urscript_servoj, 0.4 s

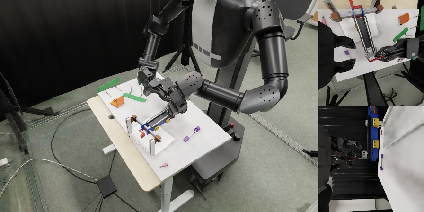R joints -17 -44 60 -80 151 33 -54, 257 -20 182, -15 97 -18, -99 -16 -2, 4. L joints -44 43 -70 -116 1 56 -73, 286 74 163, -32 -33 -89, -94 20 27, 38. Camera 788 645 964, -40 -59 -70, -83 56 0
servoj([-0.3025, -0.7693, 1.0500, -1.3884, 2.6308, 0.5754, -0.9419]) # right
rq_move(244) # right
servoj([-0.7692, 0.7584, -1.2275, -2.0330, 0.0092, 0.9752, -1.2668]) # left
rq_move(149) # left

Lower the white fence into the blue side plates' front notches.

servoj([-0.3013, -0.7644, 1.0513, -1.3751, 2.6306, 0.5835, -0.9485]) # right
rq_move(255) # right
rq_move(148) # left
